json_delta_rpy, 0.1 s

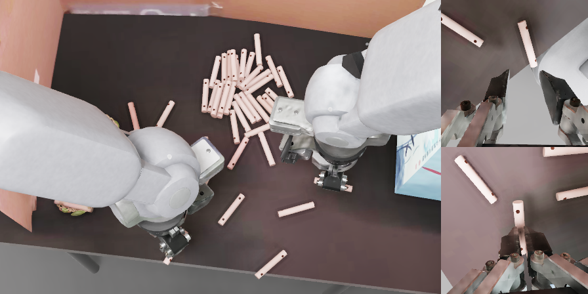R 376 -177 52, -5 -11 -99, 94 -34 0, 8. L 306 95 64, -4 5 -100, -82 -57 0, 31. Camera 105 27 1014, 34 -3 -94, -10 -100 0

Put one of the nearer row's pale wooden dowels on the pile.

{"right": {"position": {"x": 8.4, "y": 3.0, "z": 1.2}, "rotation": {"roll": 0.0, "pitch": -0.5, "yaw": 0.7}, "grip": 0.00}, "left": {"position": {"x": -0.1, "y": -1.3, "z": -1.2}, "rotation": {"roll": 0.1, "pitch": -0.1, "yaw": 0.5}, "grip": 0.34}}
